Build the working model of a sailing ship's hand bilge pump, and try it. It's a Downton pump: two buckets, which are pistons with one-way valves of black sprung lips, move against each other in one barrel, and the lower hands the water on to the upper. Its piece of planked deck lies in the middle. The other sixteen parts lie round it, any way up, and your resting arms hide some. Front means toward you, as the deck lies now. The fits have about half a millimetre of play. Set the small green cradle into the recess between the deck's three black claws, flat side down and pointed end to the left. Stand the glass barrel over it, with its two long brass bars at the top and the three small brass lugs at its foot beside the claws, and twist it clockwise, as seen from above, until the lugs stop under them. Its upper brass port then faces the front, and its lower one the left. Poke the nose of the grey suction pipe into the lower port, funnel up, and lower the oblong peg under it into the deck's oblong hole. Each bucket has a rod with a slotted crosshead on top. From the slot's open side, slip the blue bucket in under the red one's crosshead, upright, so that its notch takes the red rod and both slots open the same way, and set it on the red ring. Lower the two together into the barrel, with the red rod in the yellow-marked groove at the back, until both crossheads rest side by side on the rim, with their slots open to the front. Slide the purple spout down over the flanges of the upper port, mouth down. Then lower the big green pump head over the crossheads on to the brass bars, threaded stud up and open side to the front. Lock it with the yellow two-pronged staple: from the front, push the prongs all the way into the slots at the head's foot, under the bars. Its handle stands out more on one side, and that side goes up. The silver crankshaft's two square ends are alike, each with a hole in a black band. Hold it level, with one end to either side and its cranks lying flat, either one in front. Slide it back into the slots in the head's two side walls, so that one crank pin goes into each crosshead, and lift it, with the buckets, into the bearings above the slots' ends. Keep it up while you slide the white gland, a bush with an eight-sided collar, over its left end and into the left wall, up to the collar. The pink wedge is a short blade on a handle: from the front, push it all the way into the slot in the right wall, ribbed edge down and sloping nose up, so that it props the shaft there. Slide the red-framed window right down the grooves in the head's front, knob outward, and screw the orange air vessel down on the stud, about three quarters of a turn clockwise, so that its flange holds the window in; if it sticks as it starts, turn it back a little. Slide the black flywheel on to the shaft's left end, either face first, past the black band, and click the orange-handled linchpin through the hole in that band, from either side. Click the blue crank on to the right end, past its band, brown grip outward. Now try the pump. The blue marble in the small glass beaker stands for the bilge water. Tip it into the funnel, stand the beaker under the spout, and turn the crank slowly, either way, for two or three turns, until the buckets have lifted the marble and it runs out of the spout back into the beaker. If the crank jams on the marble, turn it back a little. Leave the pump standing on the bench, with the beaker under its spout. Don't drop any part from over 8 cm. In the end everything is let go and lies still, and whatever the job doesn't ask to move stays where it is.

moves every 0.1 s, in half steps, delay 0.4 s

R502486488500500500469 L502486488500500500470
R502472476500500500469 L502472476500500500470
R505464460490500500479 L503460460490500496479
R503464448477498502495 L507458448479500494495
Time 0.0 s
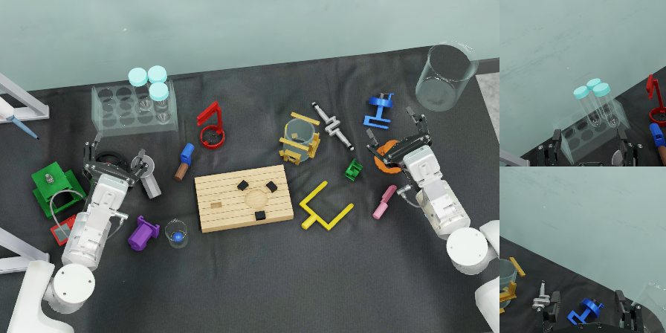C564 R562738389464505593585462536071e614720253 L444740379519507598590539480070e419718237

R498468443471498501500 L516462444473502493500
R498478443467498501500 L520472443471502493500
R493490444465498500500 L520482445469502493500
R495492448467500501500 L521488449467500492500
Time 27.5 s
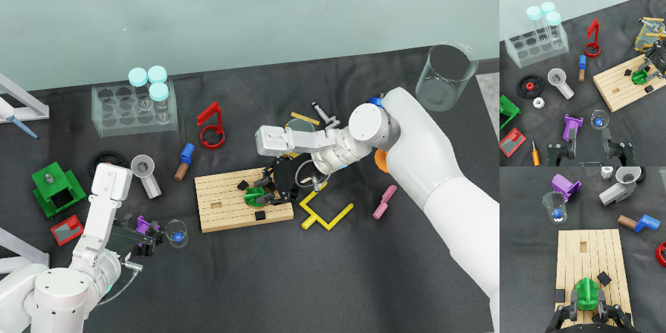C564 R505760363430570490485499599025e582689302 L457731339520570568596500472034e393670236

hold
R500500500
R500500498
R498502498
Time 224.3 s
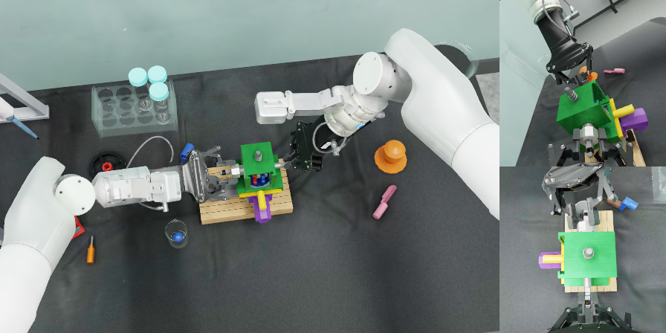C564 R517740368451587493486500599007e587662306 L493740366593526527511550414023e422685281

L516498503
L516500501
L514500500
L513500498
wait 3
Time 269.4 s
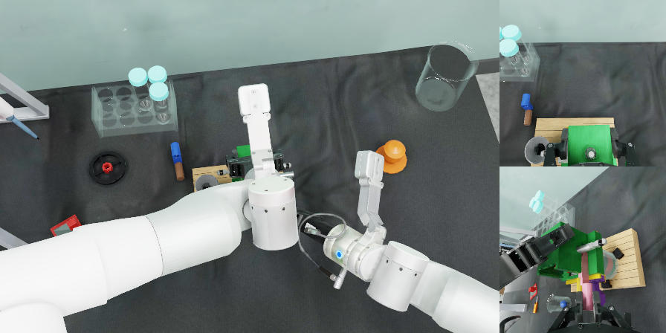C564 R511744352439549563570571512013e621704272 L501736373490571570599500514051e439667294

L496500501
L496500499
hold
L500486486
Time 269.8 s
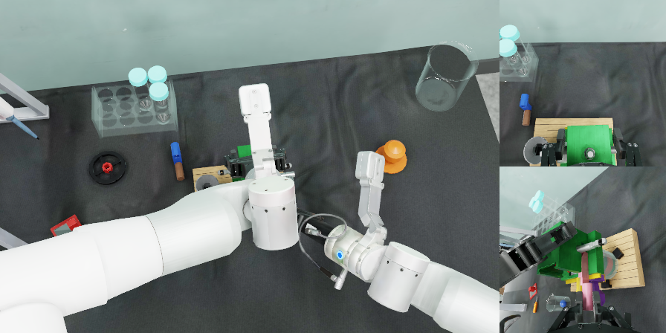C564 R511744352439549563570571512013e621704271 L502736373491571570599500513061e439667294

L503472472
L508460467500502500500
L506458466500504500500
L500466474495518503500
L493476483489530504500
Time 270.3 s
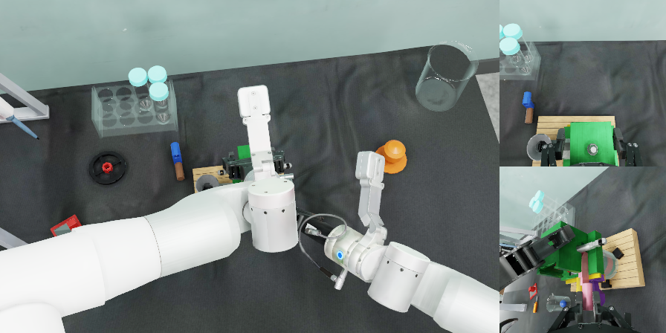C564 R511744352439549563570571512013e621704271 L501734370490571570599500514061e438665293

L481482491489534504500
L479484494489534504500
L474490498491534507500
L472492499491534505500
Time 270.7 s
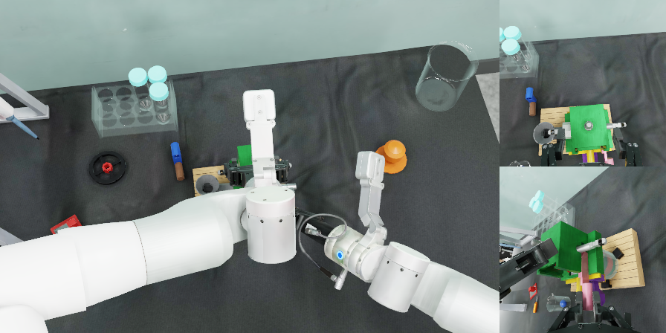C564 R511744352439549563570571512013e621704271 L502728364497574567600503501061e433661291

L468496499491534505500
L465494504493534503500
L467496504495534503500
L465498504495534503500
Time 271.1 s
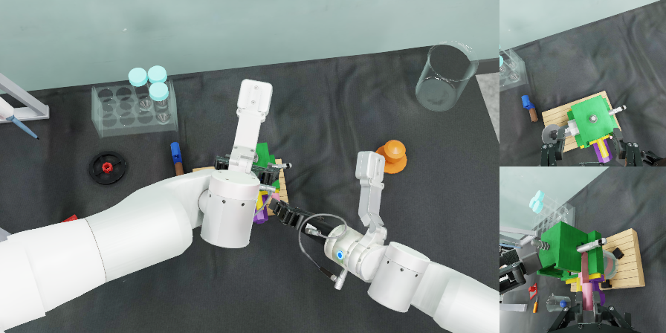C564 R511744352439549563570571512013e621704271 L499727362512580559596505474061e424657286

L467502504496534501500
L466502506496534499500
L467502504496534499500
L467502504498534500500
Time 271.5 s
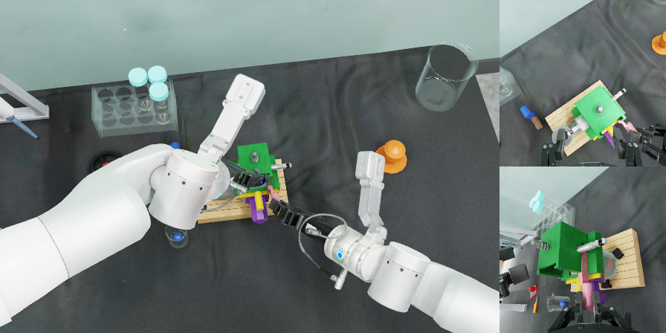C564 R511744352439549563570571512013e621704271 L494727362526582550585505448061e418654281

L468504507500534500500
L468504507500534498500
L470506507501534496500
L472506507503534496500
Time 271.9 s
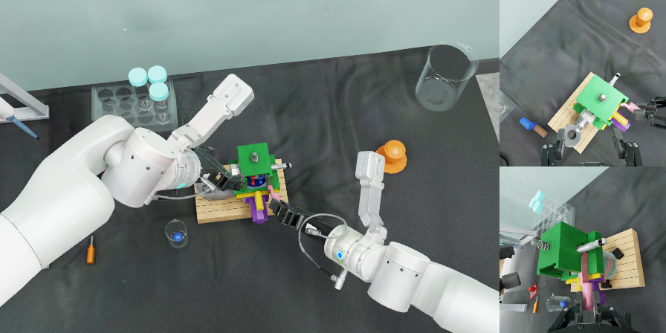C564 R511744352439549563570571512013e621704271 L489727362539583540568503427061e415653278

L476510508505536497500
L481510507505536495500
L487518506503534492500
L491522507503534492500
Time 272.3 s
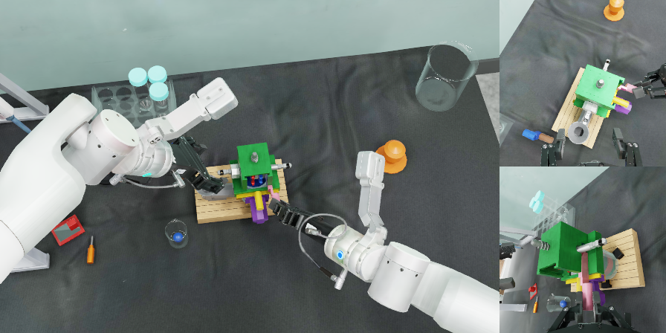C564 R511744352439549563569571512013e621704271 L484728363550582528547502412061e415652278

L499522506503522496500
L503520505502508500500
L510516500500506500500
L510514502
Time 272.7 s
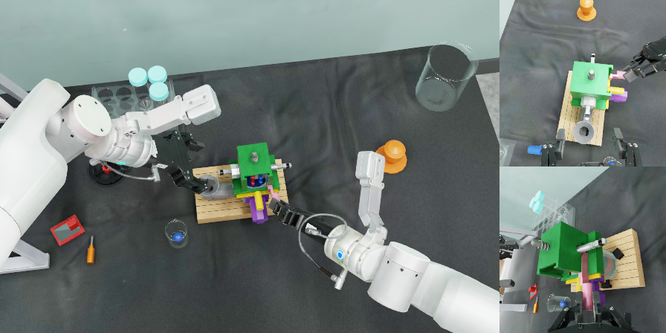C564 R511744352439549563569571512013e621704271 L482730364561578516522504402061e418654281

L510514502500504498500
L508512501
L504508499
hold
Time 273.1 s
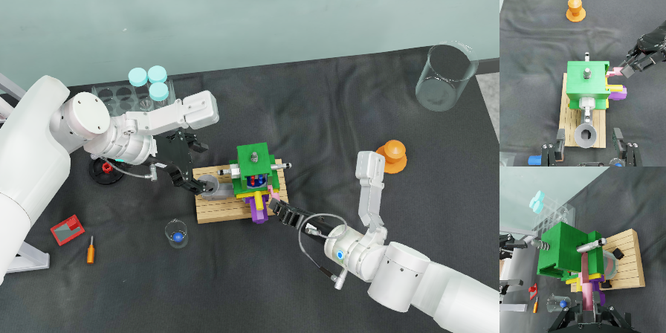C564 R511744352439549563569571512013e621704271 L483733364562578514517504402061e421657283

hold
hold
L506504501500502500460
L508508501500502500460
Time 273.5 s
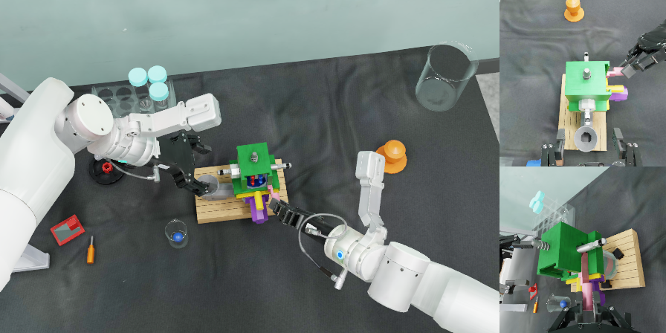C564 R511744352439548563569571512013e621704271 L483735365562577514516504401061e422658284

L508510501498500500467
L508512503498500502486
L508512503498500502495
L508512501
L508514501
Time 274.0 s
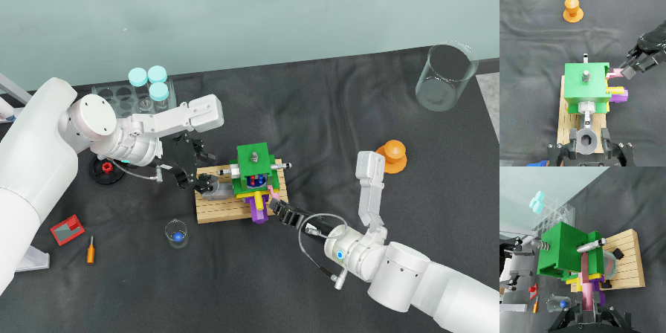C564 R511744352439548563569571512013e621704271 L485736365563577513516504401021e423658285

L510516502
L506512501
L506510501
L508510503
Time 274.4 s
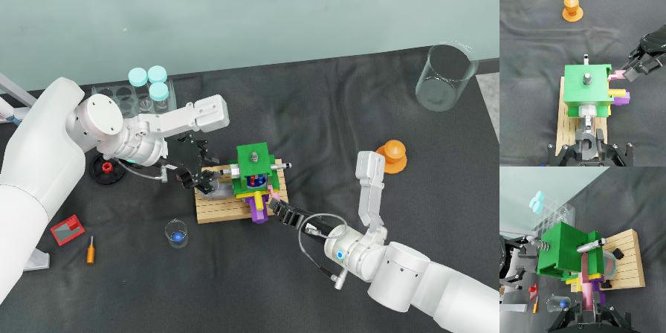C564 R511744352439548563569571512013e621704271 L486738365562577512515503401017e424659286

L510514502
L508514501
L508512501
L504508501
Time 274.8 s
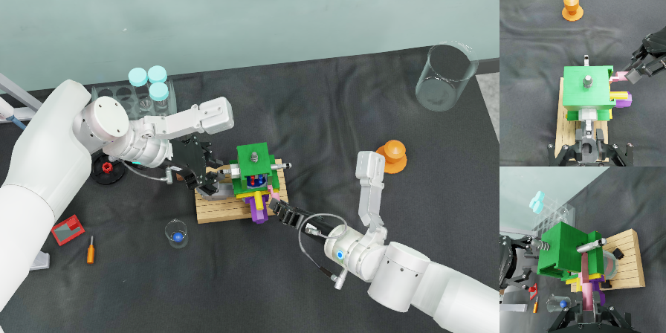C564 R511744352439548563569571512013e621704271 L488740366562577512516503401017e425661287

L502504500
hold
hold
L500500500500500500483
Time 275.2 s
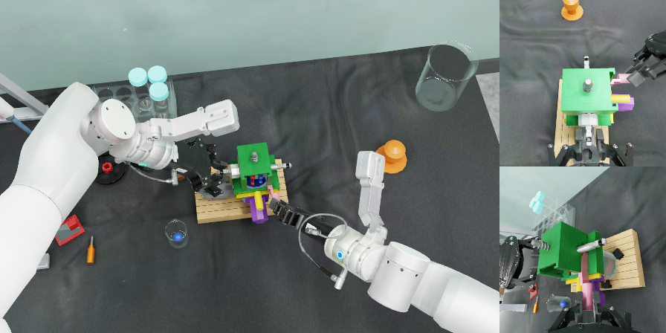C564 R511744352439548563569571512013e621704271 L490742366562577512516503401017e427662288

L500500500500500500483
L500500500500500500491
L500500500500500500493
L500500500500500500493
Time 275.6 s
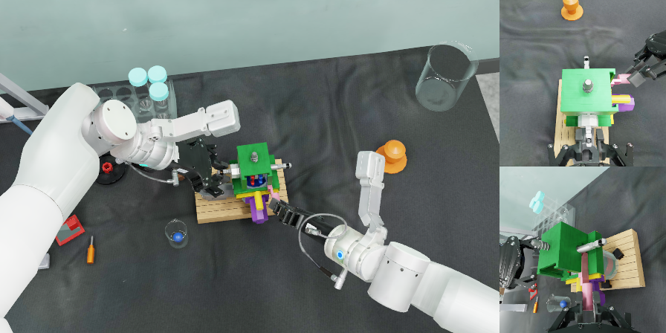C564 R511744352439548563569571512013e621704271 L490742366562578512516503401009e427662288

L500500500500500500493
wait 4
L500502500499502494493
L500504500500502488493
L500504502498502486493
L500504500498502486493
L502502500499500492493
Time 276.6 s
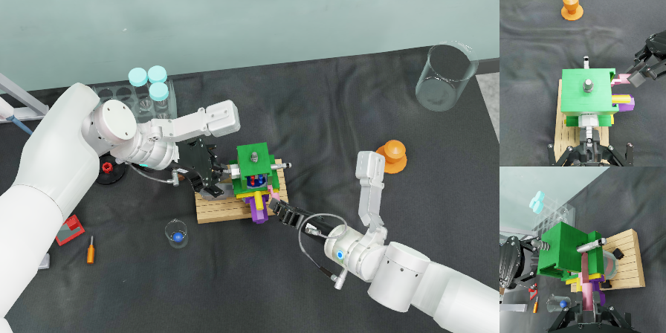C564 R511744352439548563569571512013e621704271 L490742366563577512515503401007e427663288

hold
hold
hold
R499500504500500500506
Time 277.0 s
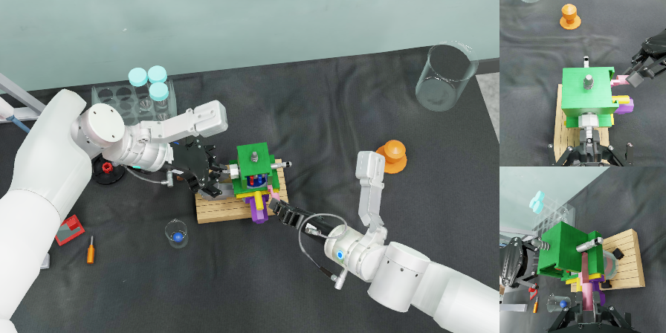C564 R511744352439548563569571512013e621704271 L490743366570571511514501401007e427666288

R499500508
R498500512500502502500
R498500514
R498500514
R500500512
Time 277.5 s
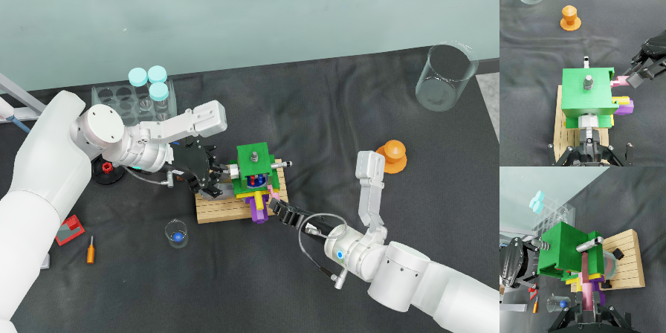C564 R511744352439549563570571513013e621704272 L490743366570571511514501401007e427666288

R500500512
R498500510
R499500508
R501500504
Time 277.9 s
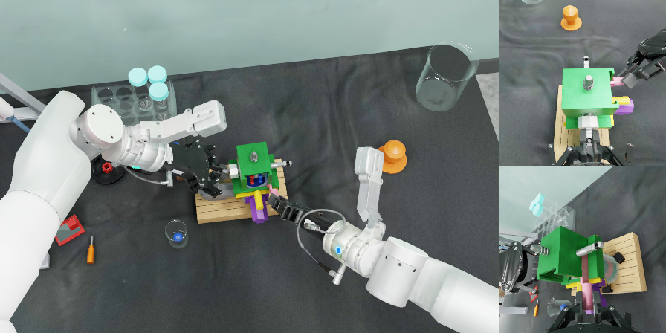C564 R511744354439548563569571512013e620704272 L490743366570571511515501401007e427666288

hold
hold
hold
L500500500500502500514
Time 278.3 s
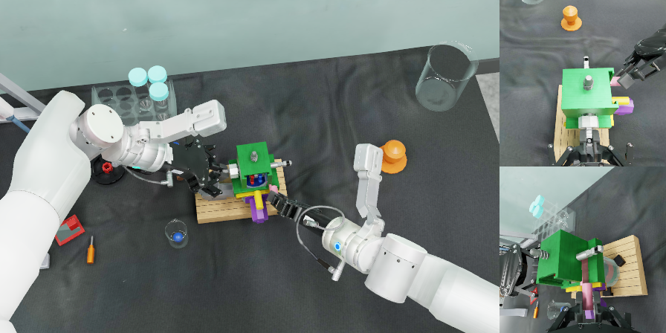C564 R511744355439548563569571512013e619704273 L490743366570571511515501401007e427666288

L500500500500502500505
hold
L495500505
L495500503
L496500501
L498500502
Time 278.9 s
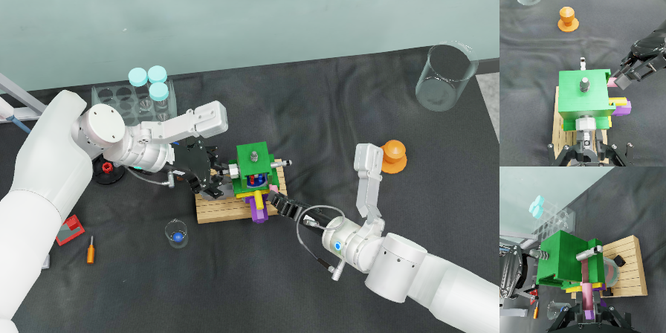C564 R511744355439548563569571512013e619704273 L490743366570571510513501401013e427666288

L500500500
L502500500
L506500501
L506500501
L506500501
L504500503
L504498501
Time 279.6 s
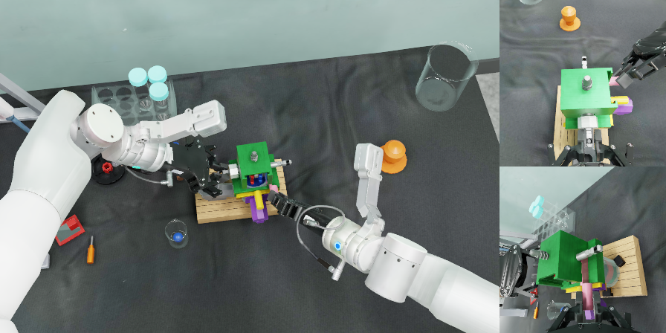C564 R511744355439548563569571512013e619704273 L490743366570571510514501401012e427666288

hold
hold
hold
hold
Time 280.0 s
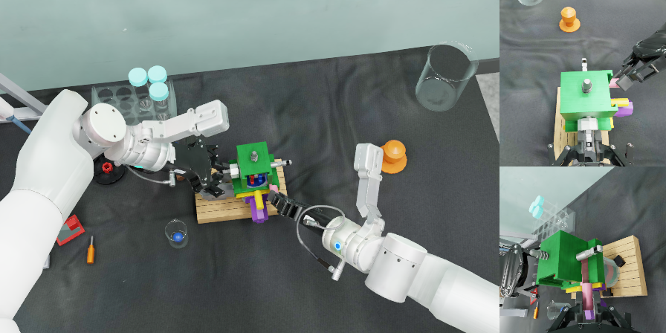C564 R511744355439548563569571512013e619704273 L491743366570571510513501401012e428666288

R500500500500500502514
R500500500500500502508
R498502498498500500505
R499504496
R496502497
R496500497
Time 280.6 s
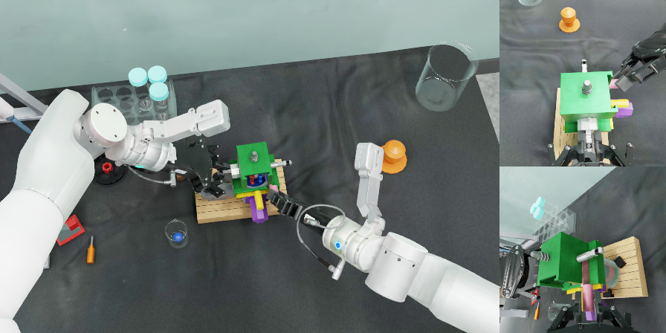C564 R511743356439547564568572512022e619704273 L491743366570571510513501401012e428666288

R509490485 L484488499
R521482473 L468476497
R536478470 L458468495
R538478468501500496500 L459466493
